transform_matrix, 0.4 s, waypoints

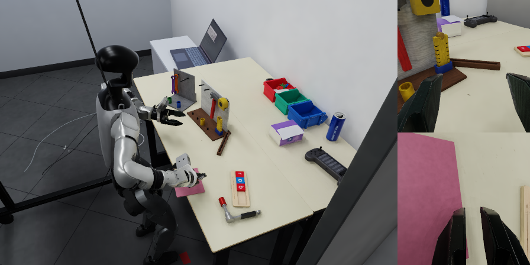R 223 -243 37, 61 42 -67, 79 -24 56, 13. L 257 40 113, 84 -54 -8, -54 -84 0, 59. Camera -80 -961 913, 30 71 -64, 92 -39 0
right matrix: -0.072 0.791 0.608 0.223 0.874 -0.244 0.420 -0.243 0.481 0.562 -0.673 0.037; gripper: 0.013
left matrix: 0.069 -0.538 0.840 0.257 -0.039 -0.843 -0.536 0.040 0.997 0.004 -0.079 0.113; gripper: 0.059

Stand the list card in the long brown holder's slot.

right matrix: -0.395 0.354 0.848 0.168 0.893 -0.066 0.444 -0.217 0.213 0.933 -0.290 0.059; gripper: 0.032
left matrix: 0.069 -0.538 0.840 0.258 -0.039 -0.843 -0.536 0.040 0.997 0.005 -0.079 0.113; gripper: 0.060
